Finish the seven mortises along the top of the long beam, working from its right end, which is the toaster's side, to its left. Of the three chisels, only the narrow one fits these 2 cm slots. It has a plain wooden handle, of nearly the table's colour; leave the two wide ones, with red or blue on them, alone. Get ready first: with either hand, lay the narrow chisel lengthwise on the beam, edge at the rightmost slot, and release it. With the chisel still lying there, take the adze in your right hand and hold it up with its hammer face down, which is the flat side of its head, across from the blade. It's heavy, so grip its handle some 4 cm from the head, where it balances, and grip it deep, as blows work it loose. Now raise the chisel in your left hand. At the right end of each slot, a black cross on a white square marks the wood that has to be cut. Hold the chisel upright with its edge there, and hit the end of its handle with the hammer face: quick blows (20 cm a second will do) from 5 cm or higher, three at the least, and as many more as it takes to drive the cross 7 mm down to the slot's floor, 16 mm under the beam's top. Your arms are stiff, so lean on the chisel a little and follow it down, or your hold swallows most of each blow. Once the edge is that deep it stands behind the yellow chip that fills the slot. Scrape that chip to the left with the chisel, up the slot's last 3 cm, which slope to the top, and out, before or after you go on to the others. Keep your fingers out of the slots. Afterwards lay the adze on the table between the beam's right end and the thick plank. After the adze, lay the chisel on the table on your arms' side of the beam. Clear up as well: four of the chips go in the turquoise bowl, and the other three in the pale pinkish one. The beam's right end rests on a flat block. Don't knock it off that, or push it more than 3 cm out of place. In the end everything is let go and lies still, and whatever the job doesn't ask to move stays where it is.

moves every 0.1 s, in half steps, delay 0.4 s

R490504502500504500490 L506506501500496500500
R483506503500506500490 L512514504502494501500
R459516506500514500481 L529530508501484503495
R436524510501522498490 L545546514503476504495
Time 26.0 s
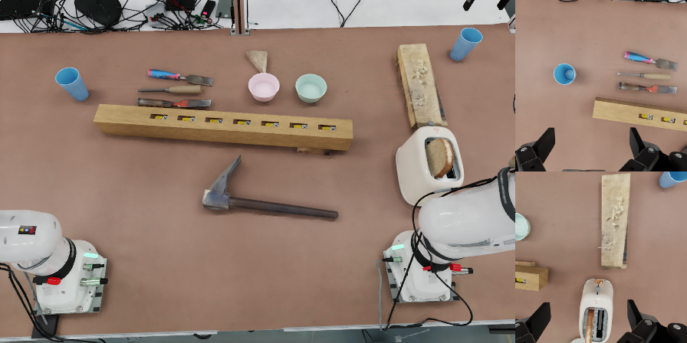C565 R644654437499600495600502506089e625601324 L357653443504600508600495507089e357602319

R419530513503526499484 L559558516504470506493
R410534513503530499492 L561564517504466509500
R411534509503530499493 L559566516505466512500
R412534505502532501500 L556564517505466512500
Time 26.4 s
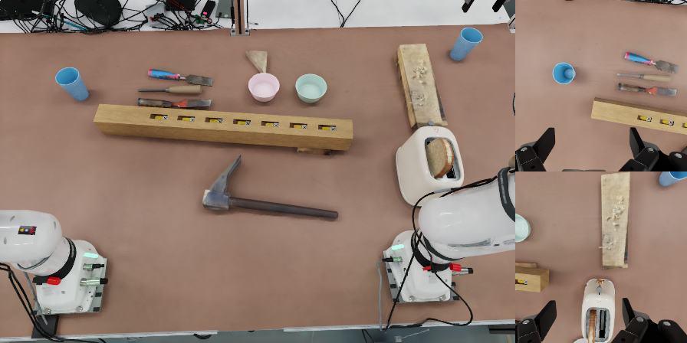C565 R642655437499600495600501502074e625601324 L359655443504600509599495511086e358602319

R412532500502532501500 L554562516505466512500
R413532499502532501500 L552562517506464510500
R412530496504532502500 L551562519506464510494
R411530495504532502500 L553562520506464510494
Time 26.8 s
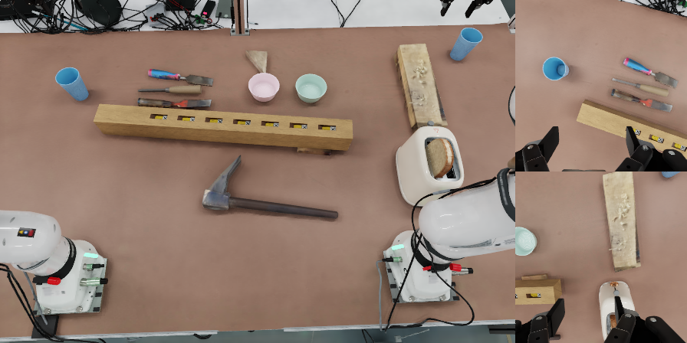C565 R629660440499600495599500488062e623601325 L369665446501599510596497527082e360602320

R411530491504532502500 L553562520505466512492
R411528486504534502500 L554562521505466512500
R410528483504534502500 L555560524506466510495
R411528482504532502500 L555560524506466510500
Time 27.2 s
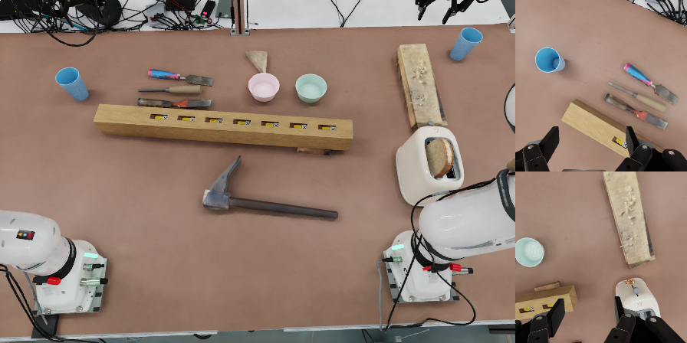C565 R616665441500600496596499473062e621601325 L378675448496599511589499545078e362603322

R412526478504532502500 L554560525508466511500
R413526476504532502500 L556560526508466511500
R414526475504532502500 L557558529508466511500
R415526473504532502500 L558556532506466510500
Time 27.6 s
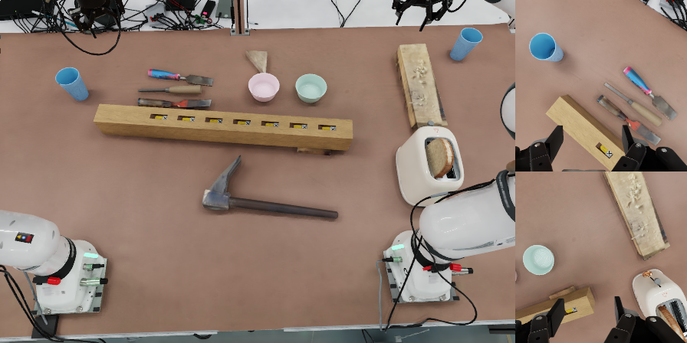C565 R603671441500600496591499458062e619601325 L387685450490599511580502560072e365605327

R416526471504532502500 L559554534506464510494
R417526469502532501500 L559554539507464508494
R418526467502532501500 L559554539506464510492
R418526467502532501500 L557556538506466510500
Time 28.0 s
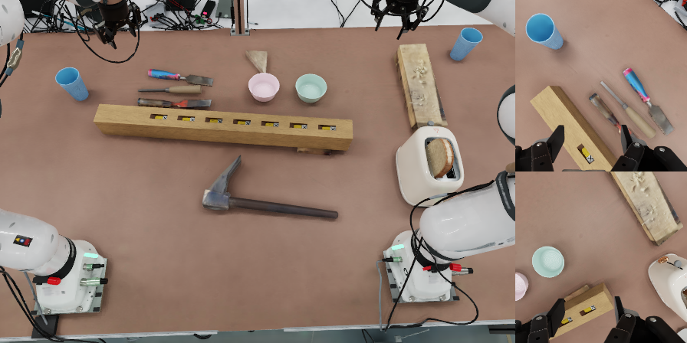C565 R590675439500600497584498445062e617601324 L396695451484598510568503573070e369608332

R421526467504532502500 L555556537507466513495
R421528467504532502500 L554554534505466512500
R421528465502532501500 L554554534505464512495
R422528463502532501500 L553552536507464513500
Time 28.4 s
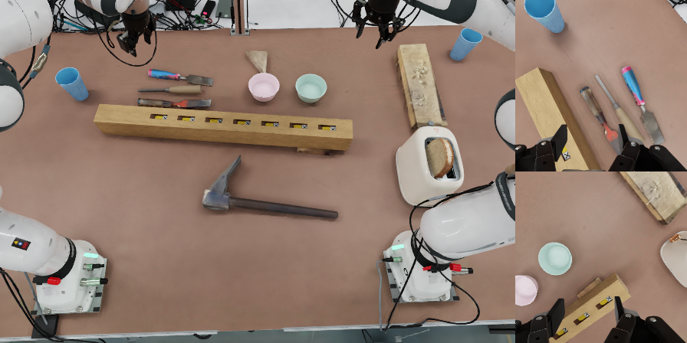C565 R577680436500600497574498433062e615601324 L406705454480598509553503585063e374613339

R422530463503532499500 L553552538506464514500
R424530464503532499500 L555554537506464514500
R429532464503530499500 L554552539507466513500
R436530467503528499500 L550548539507468513500
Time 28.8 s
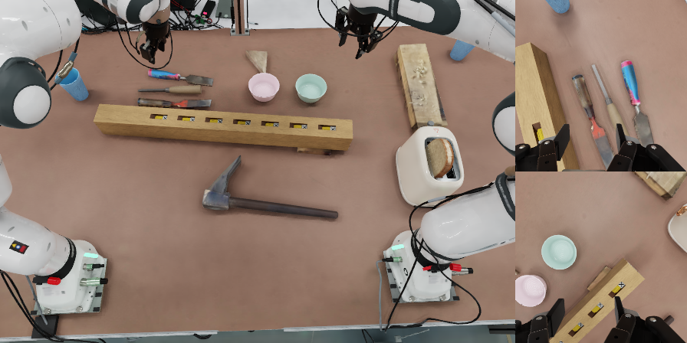C565 R564685431500600498563499422062e613601323 L415715456476597506537503593058e380621347

R452524476503522499500 L538536535506474510500
R461520480503520499500 L531528531504478509495
R469516486504516497500 L527520527504482509495
R472514488504516497500 L522514522505484507495
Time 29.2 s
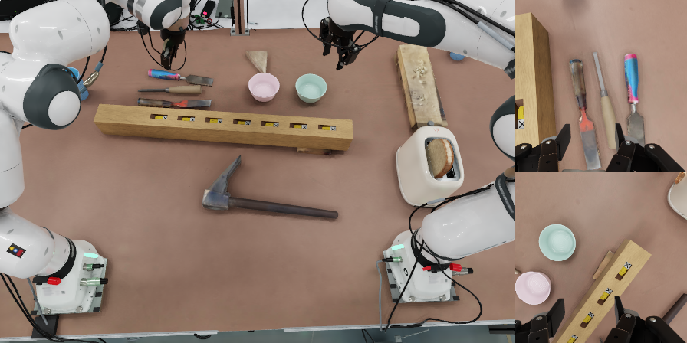C565 R552689425499600498550499414062e611601322 L424725458472596503520503598057e387631353

R476512490504512497500 L521510520504486506500
R481510493504510497500 L519508516504488506500
R487508495504508497500 L515504514504490504500
R488508496504508497500 L515504514503490504500
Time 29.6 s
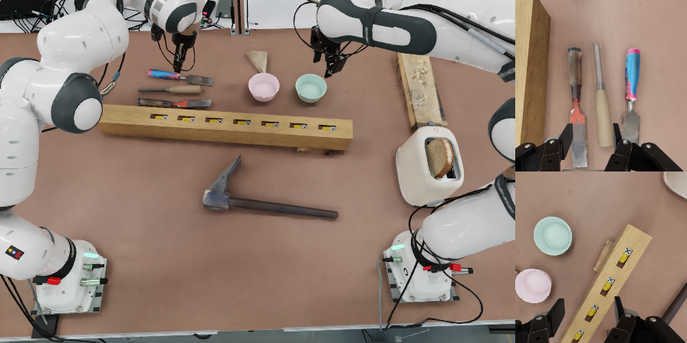C565 R546692422499600498542499409062e610601322 L429731461469595501509502600052e392640358

R487508495504508497500 L514504512503490504500
R485510495504508497500 L515506510503490504500
R488508496504508496500 L513504509503492504500
R494506499504506496500 L510500507501494503500
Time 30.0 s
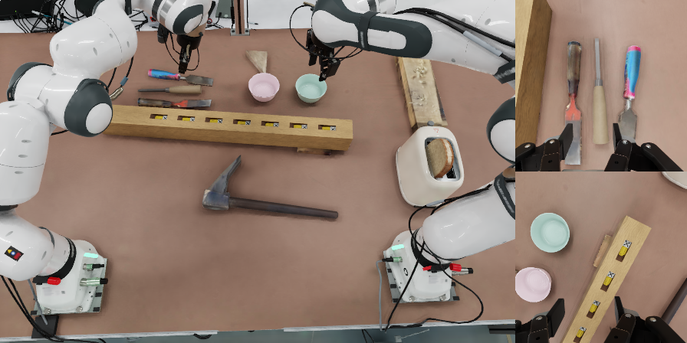C565 R542693420499600498538499408062e609601322 L432733462467595500505501600052e395646360

R499504502504504497500 L506496505
L504494504
R503502504 L504494504
R503502504 L505494503
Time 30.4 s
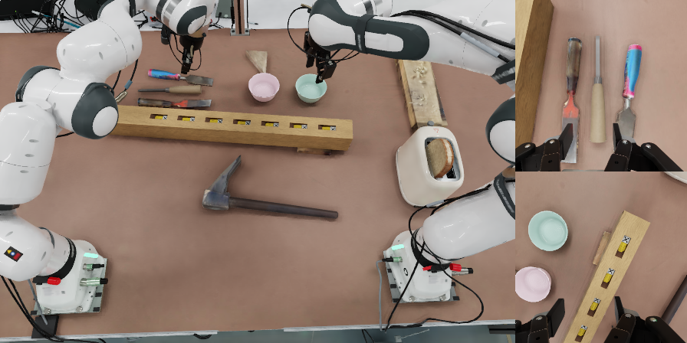C565 R540694419499600498535499406062e609601323 L433735463466594500501501600052e396650361

L506494501
L506498501
hold
hold
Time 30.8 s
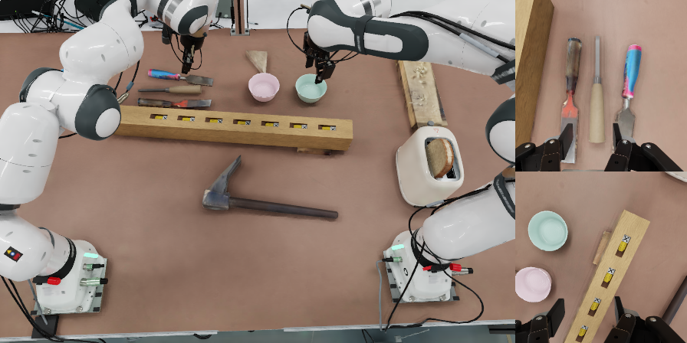C565 R540694419499600499535499406062e609601323 L433735463466594500501501600052e397652361

hold
hold
hold
hold
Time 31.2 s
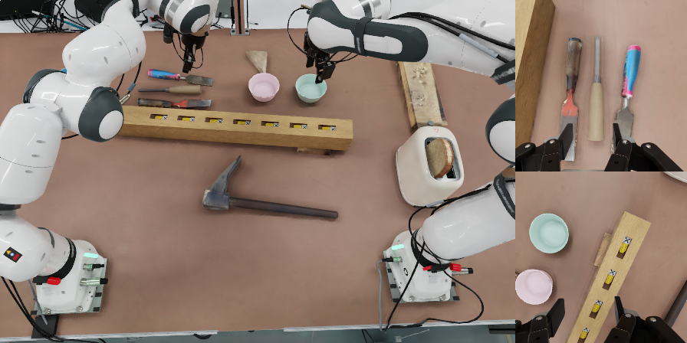C565 R540695419500600500534500406062e609601323 L434734464465594500500500600052e398654361

L494512499
L489524499
L479550498
L472574497
L466590496
L462594494
L463592493
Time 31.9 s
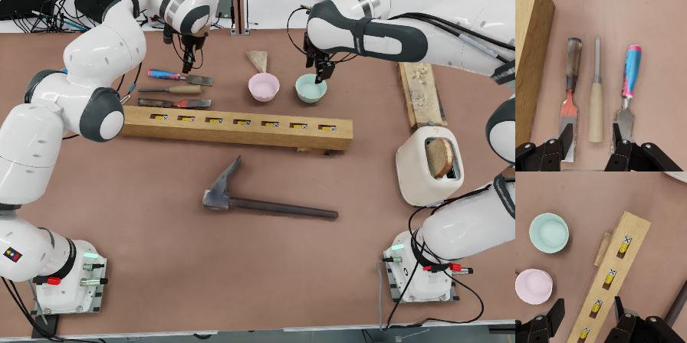C565 R540695419500600500534500406062e609601323 L433736464465594499499501600052e398654362

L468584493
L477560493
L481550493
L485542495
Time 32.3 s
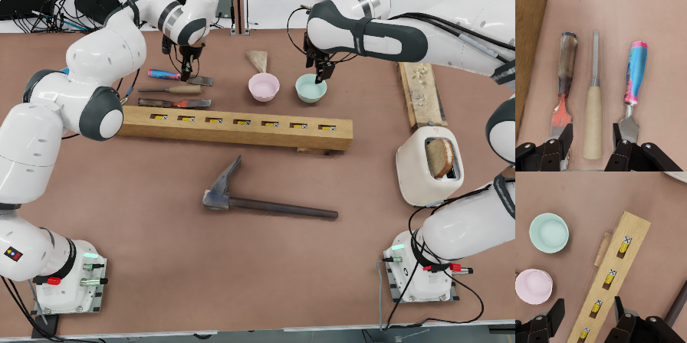C565 R540695419500600500534500406062e609601323 L429748464465594499499501600052e396655363

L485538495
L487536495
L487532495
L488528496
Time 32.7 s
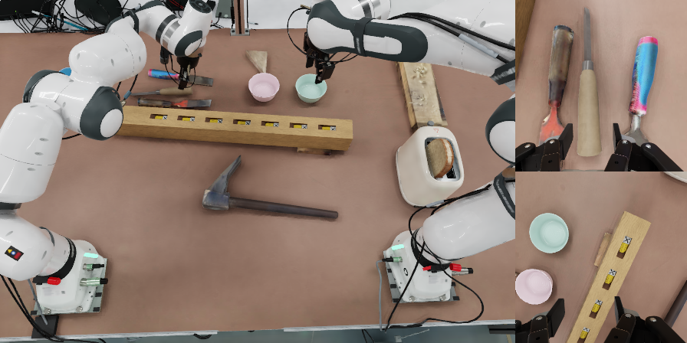C565 R540695419500600500534500406062e609601323 L425758464465594498499501600052e395656364

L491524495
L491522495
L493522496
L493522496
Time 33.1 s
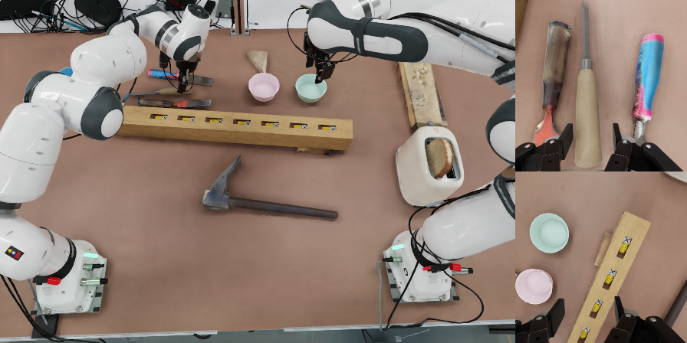C565 R540694419500600500534500406062e609601322 L423763464465594498499501600052e395657364

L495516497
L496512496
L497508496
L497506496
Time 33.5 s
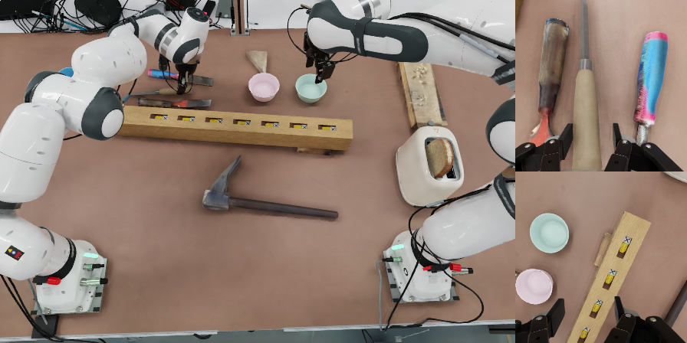C565 R540694419500600500534500406062e609601322 L422765464465594498499501600052e395658365

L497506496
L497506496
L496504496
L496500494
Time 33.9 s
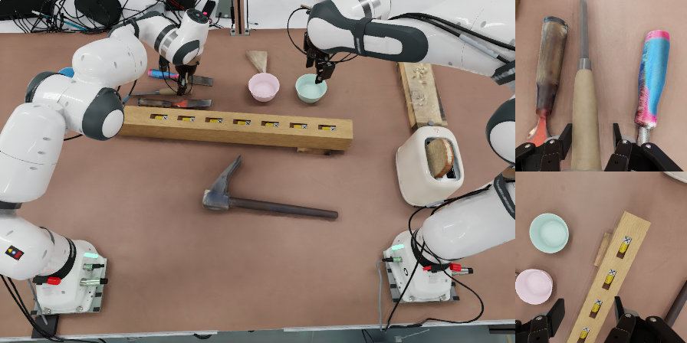C565 R540694419500600500534500406062e609601322 L422767464465594498498501600052e395659365

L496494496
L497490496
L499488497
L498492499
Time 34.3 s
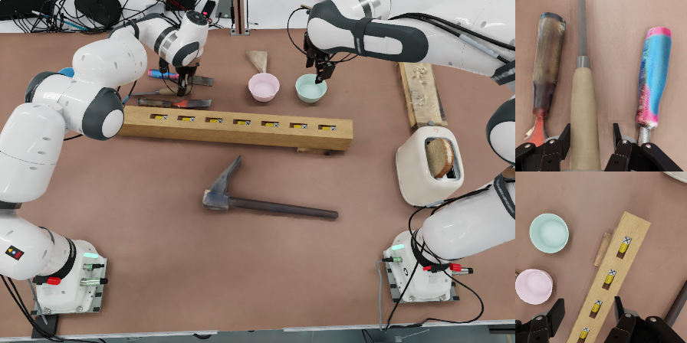C565 R540694419500600500534500406062e609601322 L422768464466594499499501600052e395659365

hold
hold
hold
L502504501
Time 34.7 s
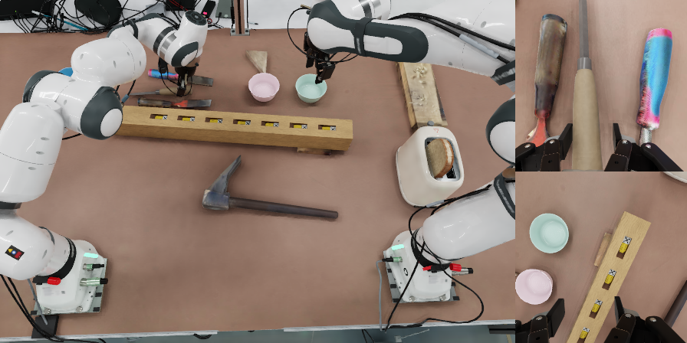C565 R540694419500600500534500406062e609601322 L422767463466594499499501600052e394657364

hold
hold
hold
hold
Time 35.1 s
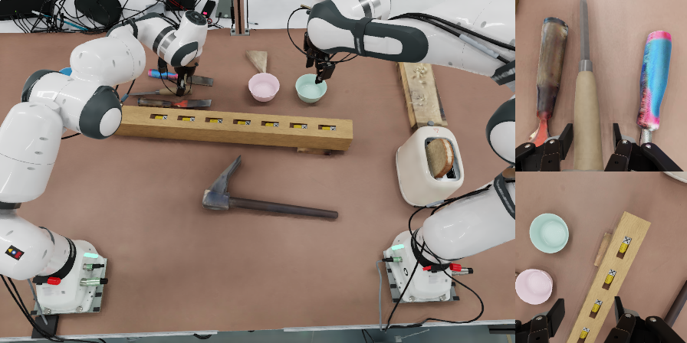C565 R540694419500600500534500406062e609601322 L421767463465594499499501600052e394657364

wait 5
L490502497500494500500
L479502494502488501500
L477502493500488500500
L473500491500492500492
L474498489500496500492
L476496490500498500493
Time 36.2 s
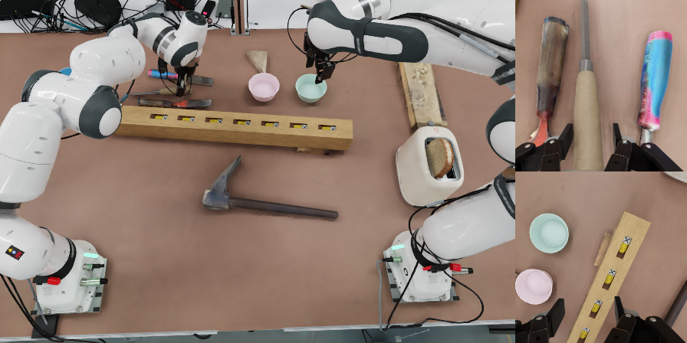C565 R540694419500600500534500406062e609601322 L421767463466594499498500600052e394657364

L475492487
L478488486
L478488486
L475486487
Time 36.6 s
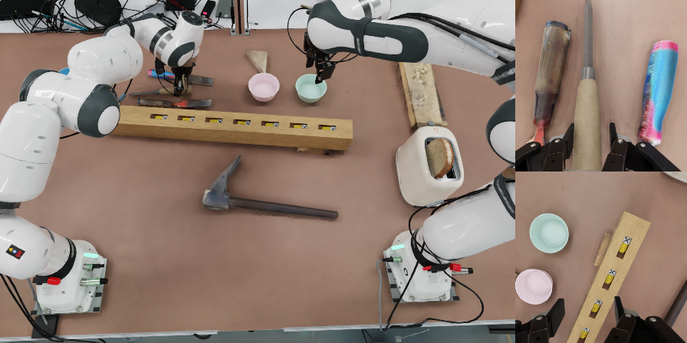C565 R540694419500600500534500406062e609601322 L418768463466594498494500600044e393656365

L479488489
L482488491
L487488491499500502460
L488488492499500502460
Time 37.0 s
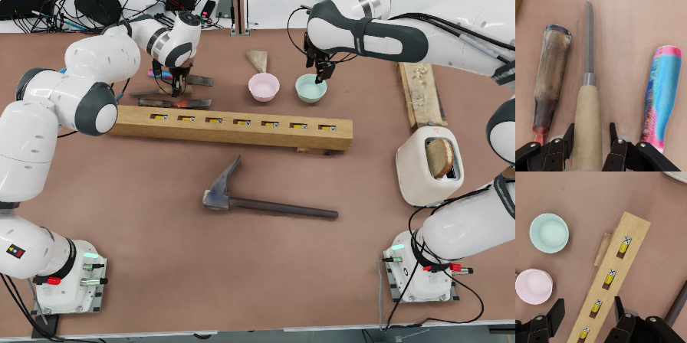C565 R540694419500600500534500406062e609601322 L416769463466594498494500600044e392655365

L488490492499500502460
L488490492500500500468
L490488493500500500468
L492490494500500500468
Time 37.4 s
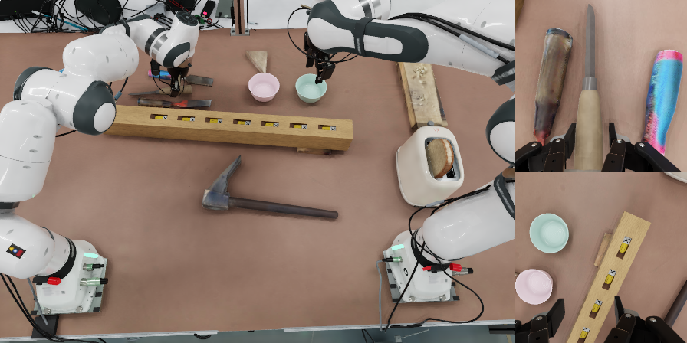C565 R540694419500600500534500406062e609601322 L415769462466594498493500600037e391654365

L496490496
L502494496
L505498498
L507502499
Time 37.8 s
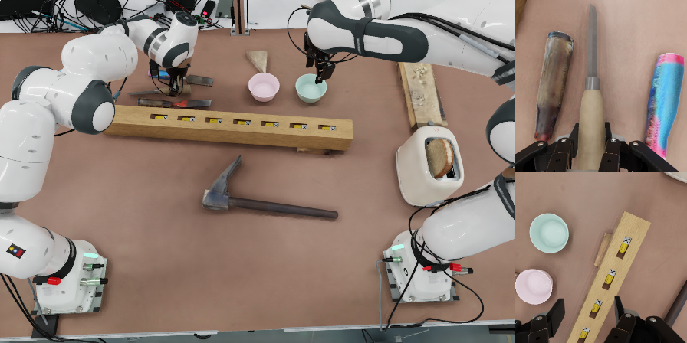C565 R540694419500600500534500406062e609601322 L413768462466594498493500600032e391653365

L506502501
L504504502
L504504502
L503504504
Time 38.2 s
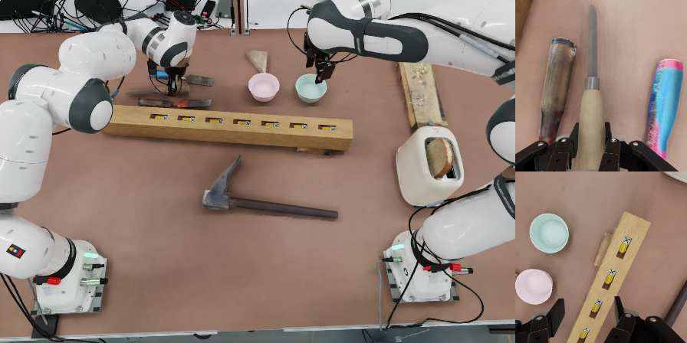C565 R540694419500600500534500406062e609601322 L413767461466594498493500600032e391651364

L504504502
L504504502
L503502504
L503502504
L501502503
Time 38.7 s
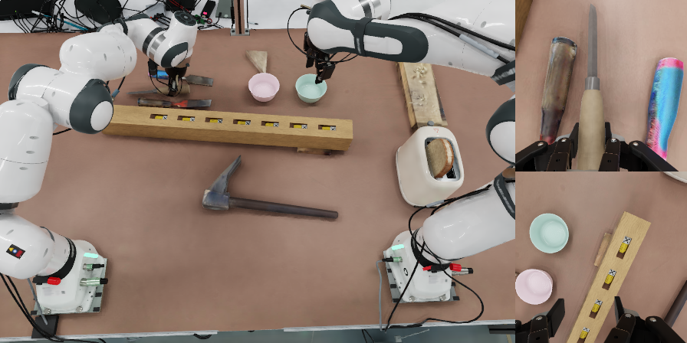C565 R540694419500600500534500406062e609601322 L413767461465594498493500600032e391651364

L501502503
L500502504
L500502504
L501502503
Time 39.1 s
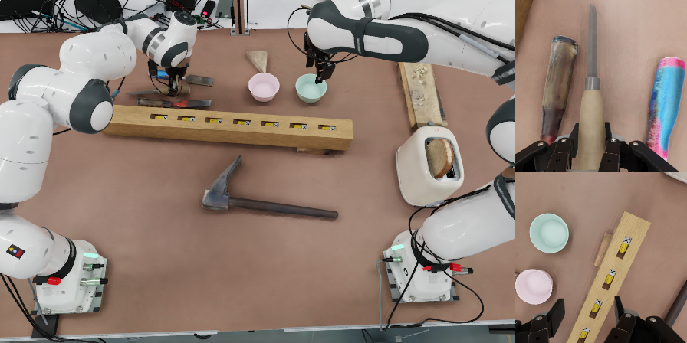C565 R540694419500600500534500406062e609601322 L413767461466594497493500600032e391651364

L503502504
L503502504
hold
hold
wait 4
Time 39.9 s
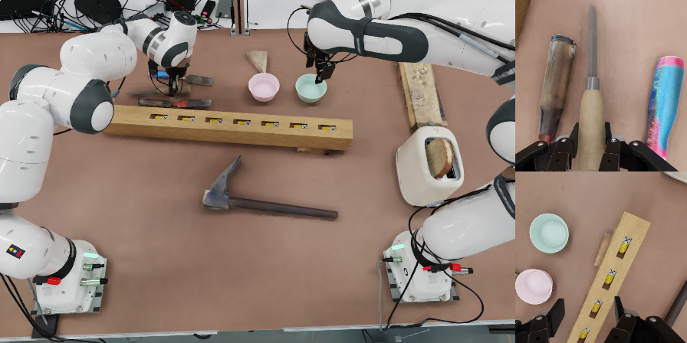C565 R540694419500600500534500406062e609601322 L413767461466594498493500600032e391651364

L498498499510500503490
L498498499521500502490
L496498498534500504490
L491494487541498507490
L487490478547498508490
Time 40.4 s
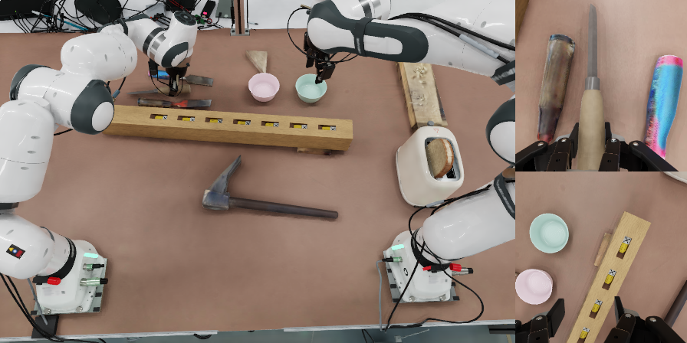C565 R540694419500600500534500406062e609601322 L414767462466594498493500600032e392651364

L484492470547498508490
L483494467536500505490
L482496464523500503490
L481498466513500502490
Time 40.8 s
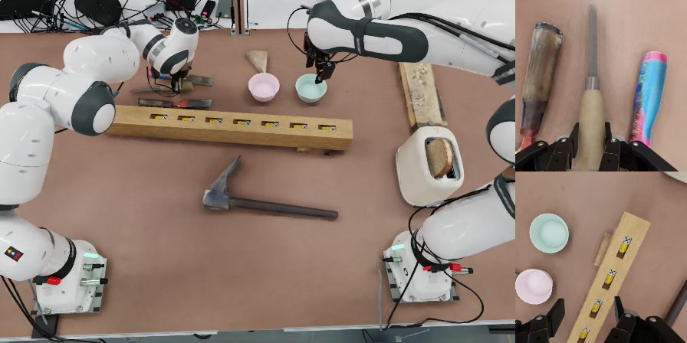C565 R540694419500600500534500406062e609601322 L415768466466593513494484598032e394648361

L482500469505500503490e505474480
L483500471
L485500472
L488500474
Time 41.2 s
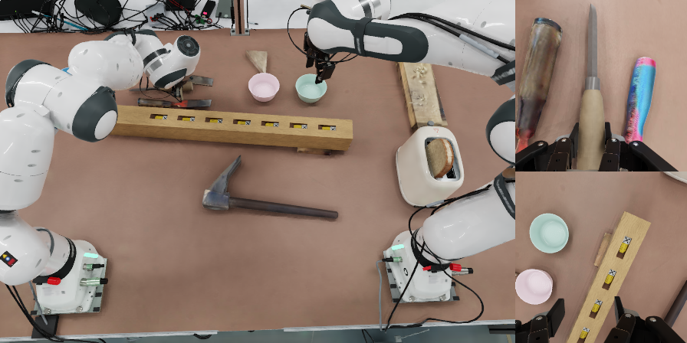C565 R540694419500600500534500406062e609601322 L415767466464589530494466594032e398643356

L488500474
L489500477
L490500484
L495500493
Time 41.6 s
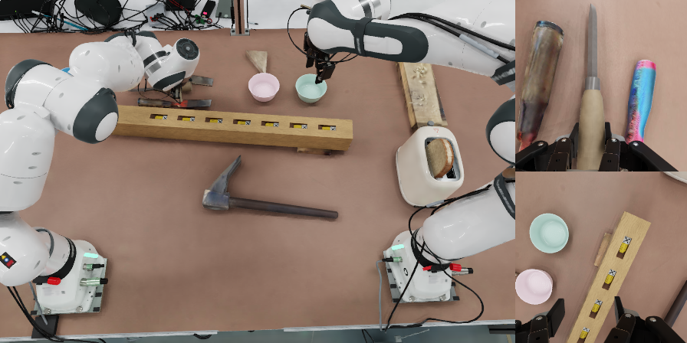C565 R540694419500600500534500406062e609601322 L415767465464588531494464593032e399641354

L498500499500500500514
L500500504502500501511
L502500505502500501511
L502502505500500500505
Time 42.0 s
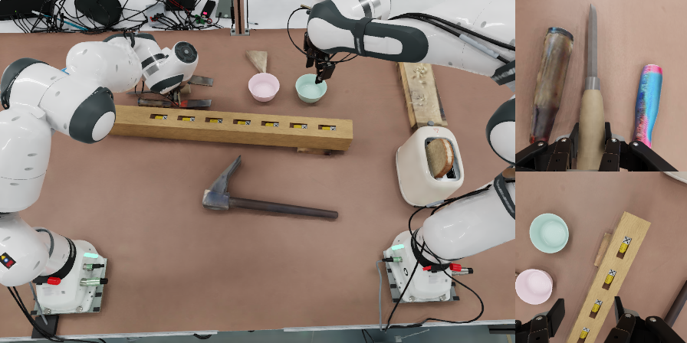C565 R540694419500600500534500406062e609601322 L413767462464588531494465593032e399639353

L503504504
L503504504
L503504504
L503504504
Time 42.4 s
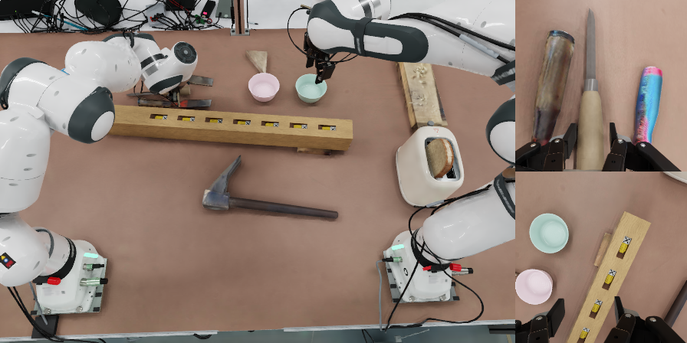C565 R540694419500600500534500406062e609601322 L413766462463588531494464593043e399639353

L503504504
L503504504
L503504504
L503504504
L503504504
L503504504496500500500
L501504503491500500500
L500506500476500499500
L499506497464500495500
L500504500456500494500
L500504504452500494500
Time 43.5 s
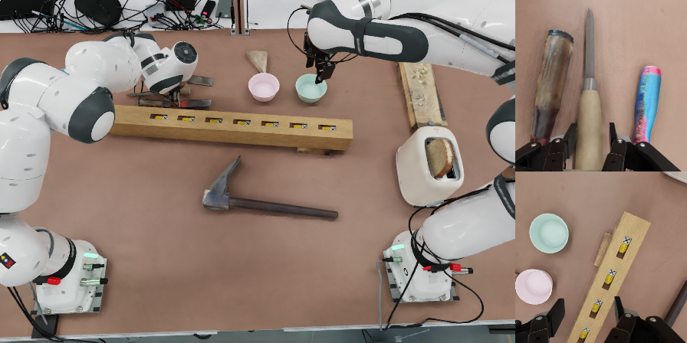C565 R540694419500600500534500406062e609601322 L413766462463588531494464593043e398639353

L500506504452500494500
L506510505452500494500
L512514504455500491500
L513514505459500493500
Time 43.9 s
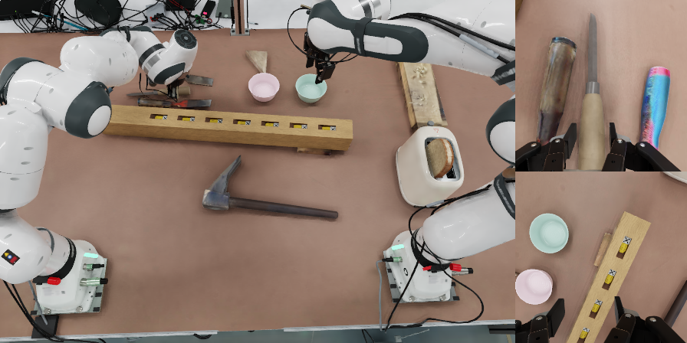C565 R540694419500600500534500406062e609601322 L412766461463591516494480598043e395642357

L517516506472502493500
L518514509484502492500
L520512505492502494500
L516504499495500493500
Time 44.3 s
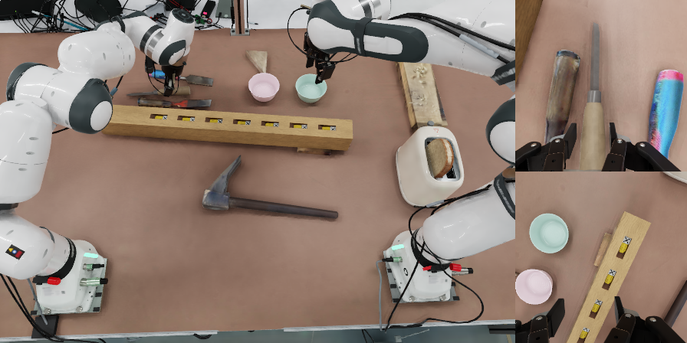C565 R540694419500600500534500406062e609601322 L410765460464593493493504600043e391651364

L516498495496500494500
L513496496496500494500
L509498496
L504498496
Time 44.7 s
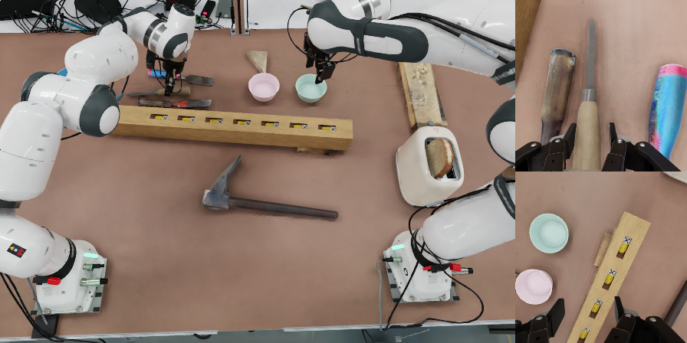C565 R540694419500600500534500406062e609601322 L410767462464592486493512599043e391661367

hold
hold
hold
hold
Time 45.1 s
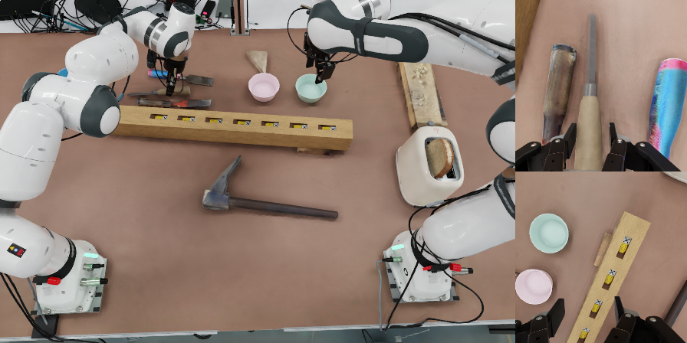C565 R540694419500600500534500406062e609601322 L412767461466593485494513599043e391661367

hold
L500502496
L498504490
L498504490
L497504492
L498502495500500500460
L498502495500500500460
L498502495500500500460
L497500496500500500469
